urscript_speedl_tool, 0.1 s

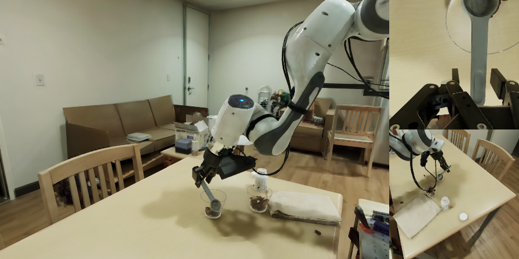R 32 380 762, -27 88 38, -79 2 -62, 44. Camera 471, 0 24 97, 100 0 0

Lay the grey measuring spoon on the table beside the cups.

speedl(in_tool([0.000, -0.003, 0.002, 0.00, 0.00, 0.00]), a=5)
rq_move(127)
